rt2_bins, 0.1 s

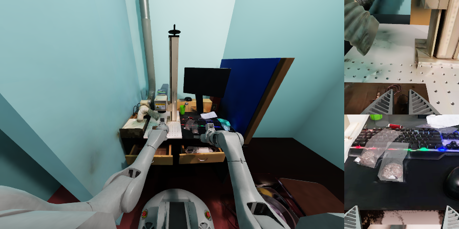R 505 -223 39, 75 1 -66, -1 -100 -2, 119. L 641 118 44, 86 7 -50, 8 -100 0, 20. Base. Camera -116 26 608, 87 1 -49, 1 -100 0

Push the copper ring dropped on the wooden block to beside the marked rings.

0 128 128 128 128 128 128 3 130 127 127 128 128 128 210 128 128 128
